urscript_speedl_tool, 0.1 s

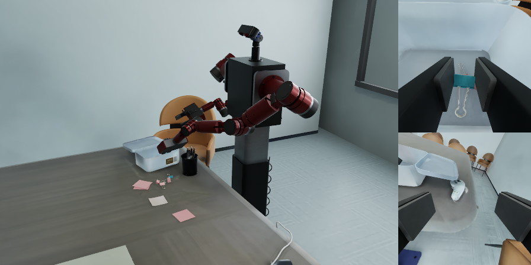R -121 751 2263, -87 38 -31, -43 -27 86, 78. L -191 827 1948, -46 67 59, 79 0 61, 23. Camera 890, 0 34 94, 100 0 0

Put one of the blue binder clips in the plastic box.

speedl(in_tool([0.000, 0.000, 0.000, 0.00, 0.00, 0.00]), a=5) # right
rq_move(2) # right
speedl(in_tool([-0.001, 0.000, -0.010, 0.00, 0.00, 0.00]), a=5) # left
rq_move(130) # left
